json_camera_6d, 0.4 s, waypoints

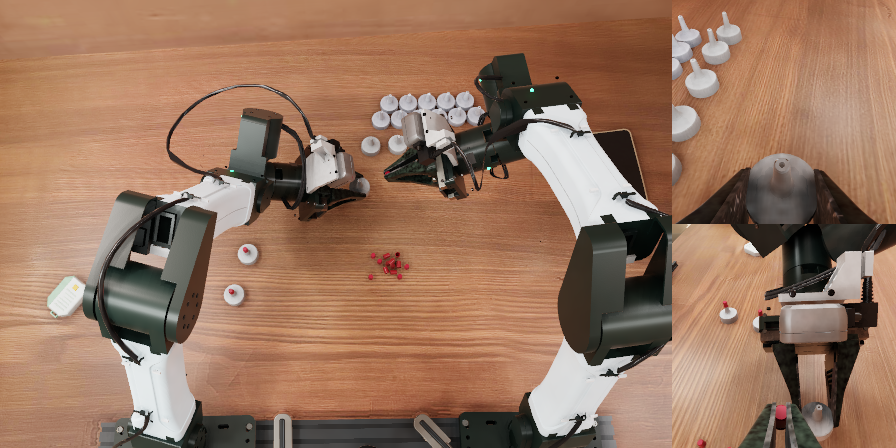R 80 -69 799, -89 24 39, -9 -93 37, 7. L 32 -58 906, 91 4 42, 11 94 -31, 31. Camera 911, -3 -32 -95
{"right": {"position": [0.080, -0.069, 0.799], "rotation": [-0.447, -0.294, -0.845, -0.088, -0.925, 0.369], "gripper": 0.007}, "left": {"position": [0.032, -0.058, 0.906], "rotation": [0.409, -0.332, -0.850, 0.110, 0.943, -0.315], "gripper": 0.031}}

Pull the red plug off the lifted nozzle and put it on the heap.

{"right": {"position": [0.101, -0.016, 0.823], "rotation": [-0.500, -0.293, -0.815, 0.001, -0.941, 0.337], "gripper": 0.000}, "left": {"position": [0.048, -0.058, 0.929], "rotation": [0.416, -0.404, -0.815, 0.224, 0.914, -0.338], "gripper": 0.020}}
